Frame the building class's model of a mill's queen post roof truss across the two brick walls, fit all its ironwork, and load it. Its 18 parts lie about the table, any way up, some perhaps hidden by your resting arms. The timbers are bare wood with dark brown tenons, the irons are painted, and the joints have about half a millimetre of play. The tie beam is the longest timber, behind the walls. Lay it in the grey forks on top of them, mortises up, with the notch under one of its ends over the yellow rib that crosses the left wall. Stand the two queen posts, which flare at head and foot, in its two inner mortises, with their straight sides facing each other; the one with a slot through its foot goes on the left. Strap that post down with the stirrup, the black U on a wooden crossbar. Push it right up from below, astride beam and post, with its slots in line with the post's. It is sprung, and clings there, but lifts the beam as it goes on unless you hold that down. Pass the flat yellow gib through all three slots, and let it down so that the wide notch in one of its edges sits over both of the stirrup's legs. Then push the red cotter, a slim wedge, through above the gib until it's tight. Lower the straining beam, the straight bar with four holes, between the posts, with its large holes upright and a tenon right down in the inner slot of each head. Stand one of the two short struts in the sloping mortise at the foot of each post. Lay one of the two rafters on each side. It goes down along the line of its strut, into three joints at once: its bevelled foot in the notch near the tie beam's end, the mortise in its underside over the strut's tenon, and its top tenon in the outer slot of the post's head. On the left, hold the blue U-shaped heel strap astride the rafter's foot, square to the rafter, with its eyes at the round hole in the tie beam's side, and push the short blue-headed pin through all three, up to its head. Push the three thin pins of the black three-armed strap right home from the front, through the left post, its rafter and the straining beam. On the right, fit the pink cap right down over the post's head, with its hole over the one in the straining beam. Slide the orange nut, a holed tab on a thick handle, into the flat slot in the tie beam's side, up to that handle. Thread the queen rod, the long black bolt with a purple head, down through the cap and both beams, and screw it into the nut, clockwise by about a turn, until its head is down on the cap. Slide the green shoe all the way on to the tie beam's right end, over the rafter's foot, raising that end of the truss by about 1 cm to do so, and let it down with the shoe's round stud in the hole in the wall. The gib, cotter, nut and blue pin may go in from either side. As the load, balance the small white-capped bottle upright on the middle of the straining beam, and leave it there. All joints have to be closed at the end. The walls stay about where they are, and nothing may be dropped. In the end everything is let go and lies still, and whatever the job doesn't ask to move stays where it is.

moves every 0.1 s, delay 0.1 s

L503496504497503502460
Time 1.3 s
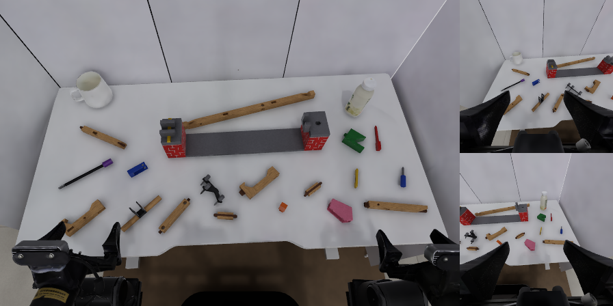C563 R582647281496549587600503502100 L429642286500544590600503499100

L507491508495506503460
L512485517491510506460
L517481525488514506480
L519480532487517506493
L519481535488517506500
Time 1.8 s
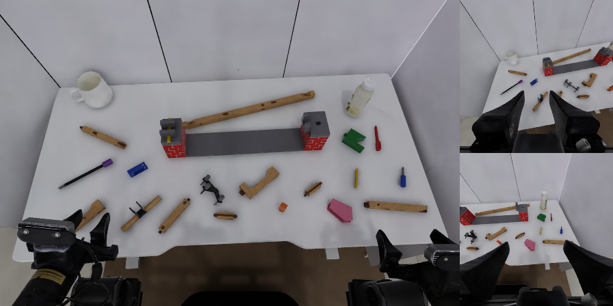C563 R582647281496549587600503502100 L433637291506553584599510487045

L514488526492513503500
L515490528493513503500
L515491533492513502500
L513491532493512502500
L514493535495513502500
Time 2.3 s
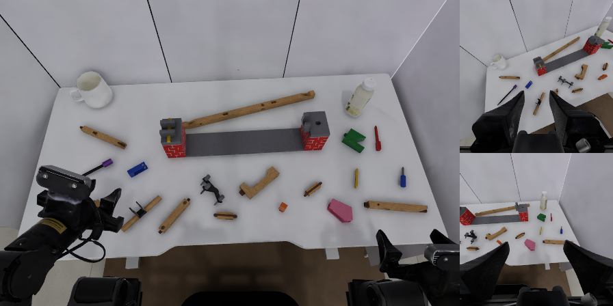C563 R582647281496549587600503502100 L439633303517565574593514467045

L515496538494514501500
L514497539494513501500
L515499541495514500500
L515501542495513500500
L515503541496513499500
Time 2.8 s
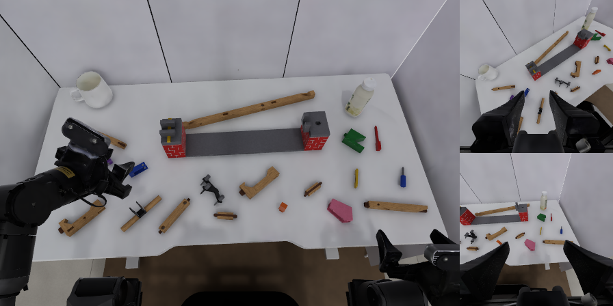C563 R582647281496549587600503502100 L445632318528572563585513448045

L514505542497513499500
L515507543497512499500
L515508542498512498500
L514511541498511498500
L515512541499511497500
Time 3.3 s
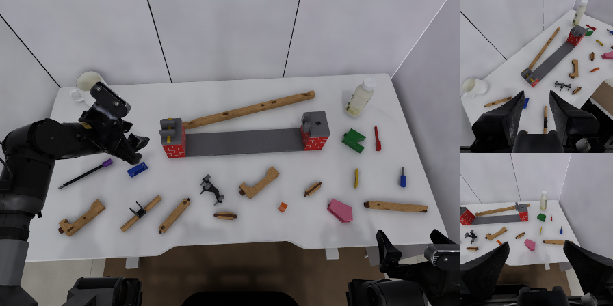C563 R582647281496549587600503502100 L450637334538577552574508434045

L515513540499511497500
L516516539500510497500
L517518539500510497500
L517518537500510497500
L518520536501510497500
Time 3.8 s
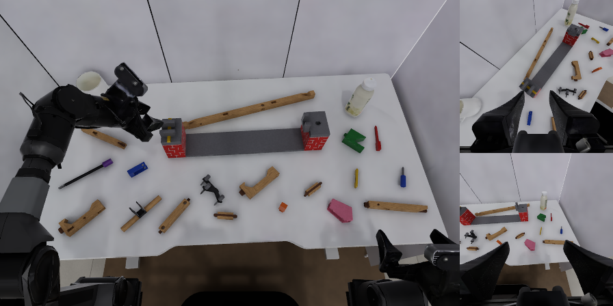C563 R582647281496549587600503502100 L456644349546577543564505423045

L518521535501510496500
L518521534501509496500
L519523533501508496500
L521524532502508496500
L521524531502508496500
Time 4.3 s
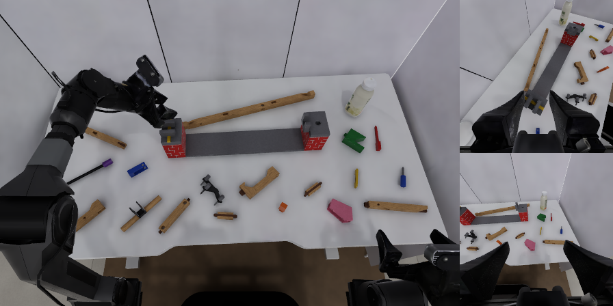C563 R582647281496549587600503502100 L462654362554576536553502415045

L523524530503508496500
L525525529503508496500
L526524527503507496500
L527524525504507496500
L529525524504507496500
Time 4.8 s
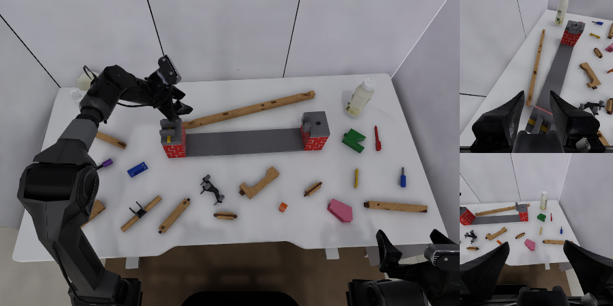C563 R582647281496549587600503502100 L470664372560573532544503410045

L529524523504506496500
L530525521504506496500
L530527520504506496500
L529526519503505496500
L530528517503505496500
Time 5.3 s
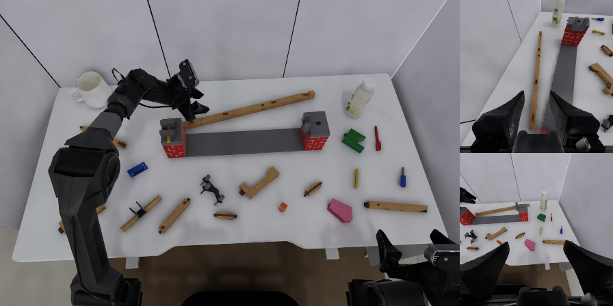C563 R582647281496549587600503502100 L481677380566569528534506406045

L531529516503504496500
L530528515503504497500
L521518510502503497500
L518515508502502498500
L517513507502501498500
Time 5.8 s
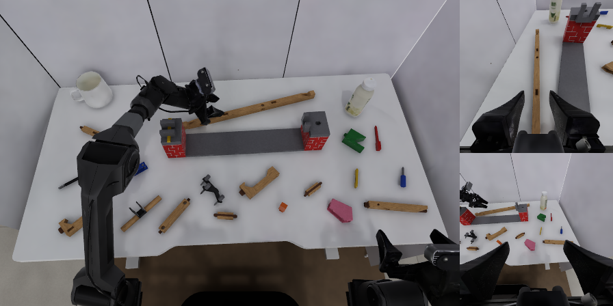C563 R582647281496549587600503502100 L491688385570567526528508404045

L517514507
L517513505501501498500
L514510504
L512507504
L510506504
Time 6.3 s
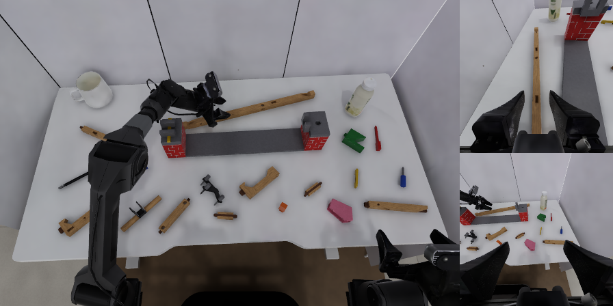C563 R582647281496549587600503502100 L496694387571566526526509404045

L510506504
L510506503
L511506503500500498500
L510505503
L508503502
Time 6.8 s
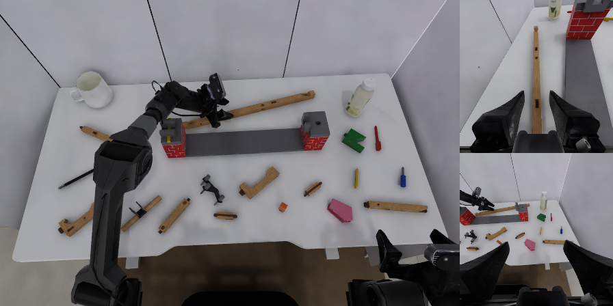C563 R582647281496549587600503502100 L499696388571566526526510404045

L505501501
L504500501
L504500501
L504500501
L504500501
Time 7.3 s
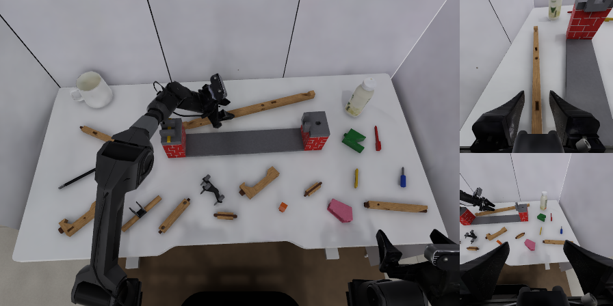C563 R582647281496549587600503502100 L499697388571565526526510404045

L503500500
hold
hold
hold
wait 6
L506504503500500500485
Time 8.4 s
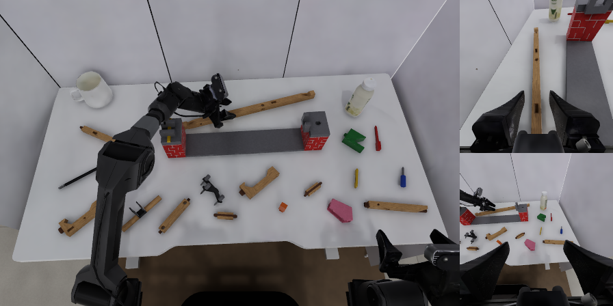C563 R582647281496549587600503502100 L500697388572565526526509404045

L512508506500500500485
L514509506500499500493
L513509504
L509509504
L505506504
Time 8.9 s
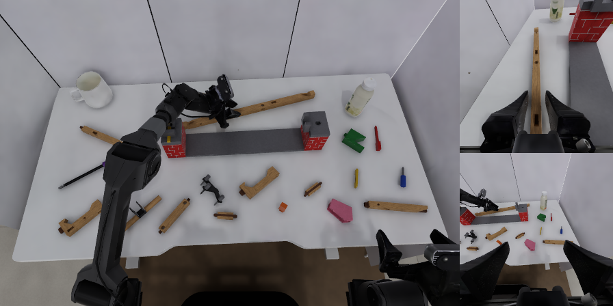C563 R582647281496549587600503502100 L505700390572564526527509404031

L504506503
L504505503
L505505503
L504505503
L503504502
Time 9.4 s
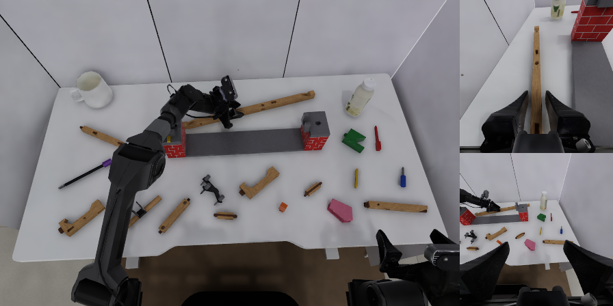C563 R582647281496549587600503502100 L508702391572564527527509404031

L502504502
L501503501
hold
hold
hold
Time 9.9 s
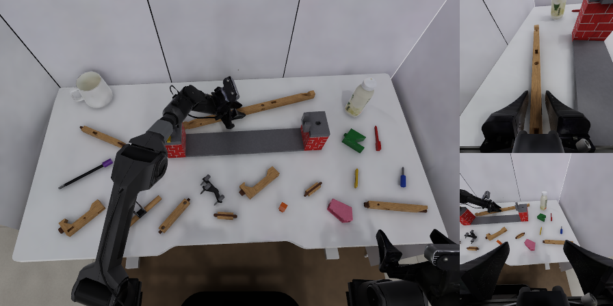C563 R582647281496549587600503502100 L509703391572564526527509404031

L499500501500500501469
L499500501500500500469
L500500500500500500482
L500500500499500500482
L500500500499500500482
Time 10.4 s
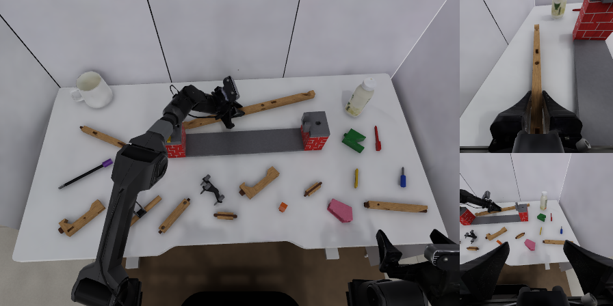C563 R582647281496549587600503502100 L509703392572564527527510404018

hold
hold
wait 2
L499494500
L498487500
L499466497501502500490
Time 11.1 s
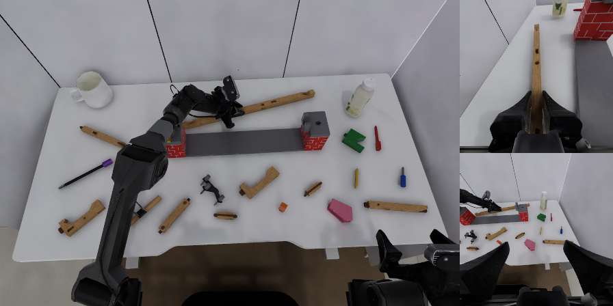C563 R582647281496549587600503502100 L509703392571565527528509404018

L500446495503504501490
L500431489506508502490
L500423484509511503490
L498426475509513503490
L497433467508515504490
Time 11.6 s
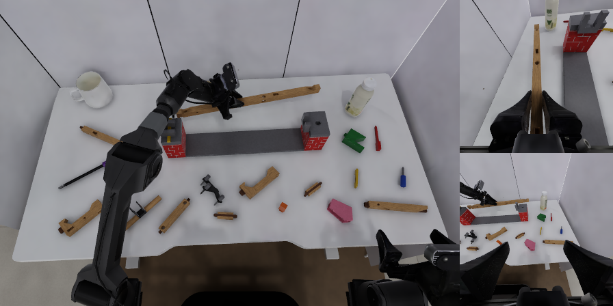C563 R582647281496549587600503502100 L508684389571566524520514403018

L495449461503512502490
L494462458499509500490
L493472460497506499490
L496480473498504498490
L497486477498503497490
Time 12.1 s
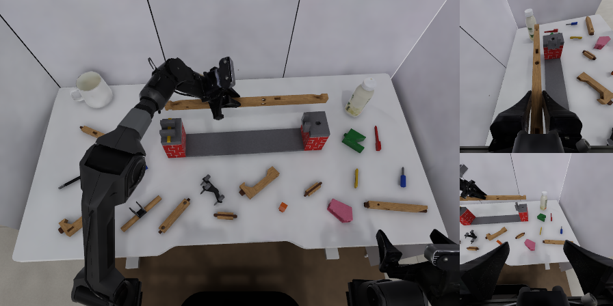C563 R582647281496549587600503502100 L505668374571568516507516401018

L497491478497502496490
L497493477497501496490
L497492481498501496490
L498491487499500496490
L499493492500500496490
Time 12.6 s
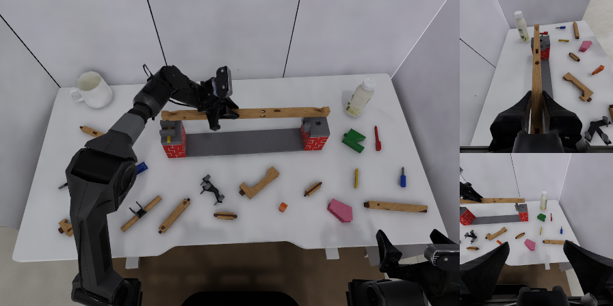C563 R582647281496549587600503502100 L504668365573568509504509400018

L499496496501500497490
L498498498501499497490
L498499499502499497490
L498498500502499497490
L498498501502499498490
